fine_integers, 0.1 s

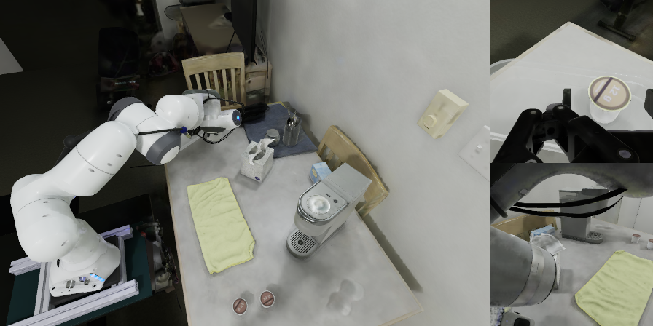R 465 566 66, -50 67 -55, 81 59 -1, 76. Camera 361 -472 954, 23 61 -76, 93 -36 0
46517,56630,6573,-10000,-19606,-5284,7575

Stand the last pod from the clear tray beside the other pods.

45750,58892,4603,-10163,-19633,-5462,7598
